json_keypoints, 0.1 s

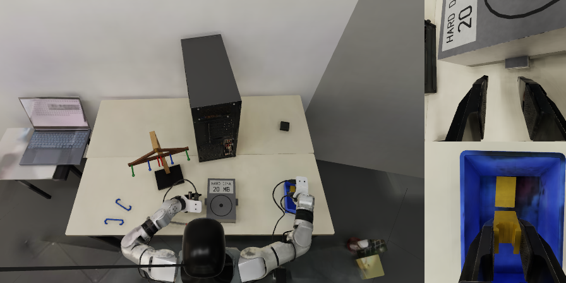R 308 -383 45, 47 -3 -88, -12 -99 -3, 20. L 295 47 51, 43 -62 -65, -83 2 -56, 29. Camera -83 -37 1147, 53 2 -85, -1 -100 -3
{"right": {"points": [251.8, -379.0, 151.0, 310.1, -363.0, 45.4, 305.5, -402.5, 44.4]}, "left": {"points": [243.8, 121.8, 129.3, 275.0, 47.3, 37.2, 315.7, 46.5, 64.7]}}

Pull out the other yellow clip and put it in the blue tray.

{"right": {"points": [252.4, -379.6, 140.5, 309.1, -374.7, 34.4, 306.9, -394.6, 34.2]}, "left": {"points": [243.8, 121.7, 129.4, 275.5, 47.3, 37.6, 315.3, 46.5, 64.4]}}
